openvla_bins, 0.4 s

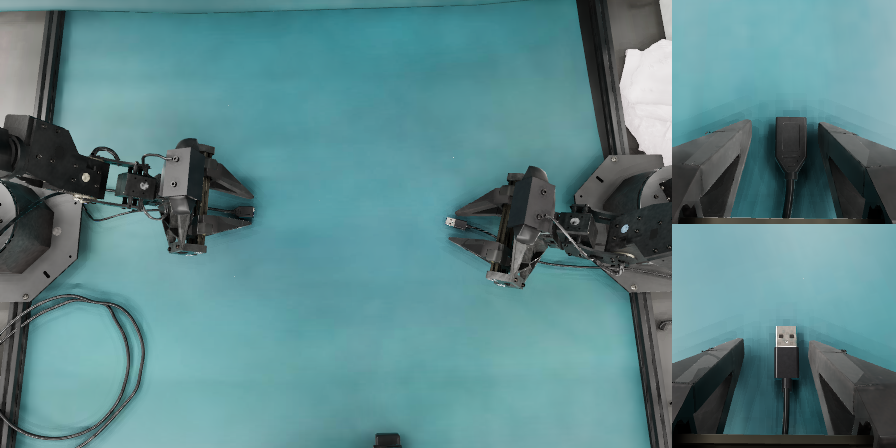R 186 4 671, -75 -7 66, 27 -94 20, 33. L -140 -22 679, 76 15 63, -2 98 -21, 32. Camera 676, 0 -20 -98

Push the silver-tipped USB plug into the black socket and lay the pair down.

129 128 128 127 132 126 120 127 130 129 129 128 128 117
